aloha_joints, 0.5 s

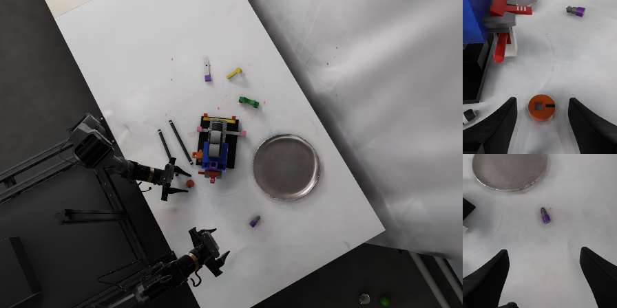R joints 4 48 -34 0 40 0, 233 -283 203, 67 4 -74, 6 -100 1, 77. L joints -71 118 -30 -33 -55 2, 216 -35 25, 67 -56 -49, -64 -77 1, 54. Camera 310 -223 1442, 8 14 -99, 88 -48 0
[-1.242, 2.058, -0.518, -0.578, -0.964, 0.028, 0.55, 0.065, 0.839, -0.587, 0.000, 0.706, -0.005, 0.77]

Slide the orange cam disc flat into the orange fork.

[-1.206, 2.107, -0.577, -0.546, -0.949, 0.039, 0.54, 0.065, 0.844, -0.573, -0.004, 0.715, 0.000, 0.78]
